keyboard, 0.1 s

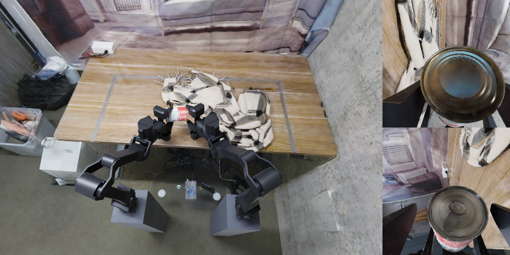R -16 769 515, -58 20 79, 1 97 -24, 86. L -91 777 516, 52 20 83, -1 -97 23, 62. Camera 942, 0 87 50, 100 0 0

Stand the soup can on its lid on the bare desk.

R> d1 s2 L> a5 f2 s2 i1 j2 x40
